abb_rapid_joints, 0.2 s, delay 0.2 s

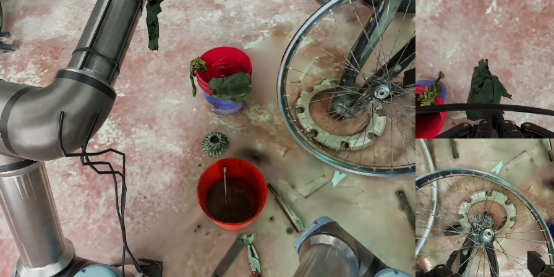R joints 44 -127 110 -95 -71 -40, 373 -377 432, 48 -2 -88, 3 100 -1, 88. L joints 77 -58 47 -95 -93 45, 786 247 373, 25 -11 -96, 83 53 15, 9. Camera 5 15 882, 49 8 -87, 2 -100 -8
T_ROB_R: MoveAbsJ [44.3,-126.7,109.8,-94.9,-70.7,-40.3], vmax, fine, tool0;
T_ROB_R: g_MoveTo 87.6;
T_ROB_L: MoveAbsJ [76.6,-57.6,47.0,-94.8,-93.0,45.0], vmax, fine, tool0;
T_ROB_L: g_MoveTo 9.1;

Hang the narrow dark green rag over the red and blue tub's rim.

T_ROB_L: MoveAbsJ [74.3,-57.2,45.7,-96.0,-92.4,39.3], vmax, fine, tool0;
T_ROB_L: g_MoveTo 0.0;
